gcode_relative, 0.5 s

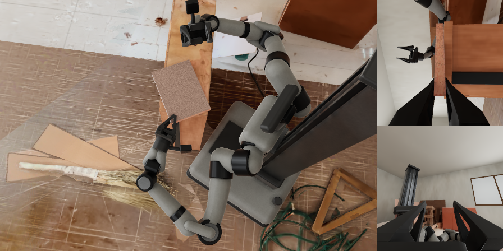R 333 -54 849, -50 51 70, 72 70 1, 59. L 301 158 618, 19 -98 0, 1 0 -100, 19. Camera 42 448 1743, 17 -25 -95, -83 -55 0

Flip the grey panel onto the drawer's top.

T1 G91 G1 X0.0 Y0.0 Z0.0 A0.0 B0.0 C0.0 S60.2
T2 G91 G1 X-0.8 Y0.5 Z1.0 A-0.1 B0.1 C-0.1 S0.0
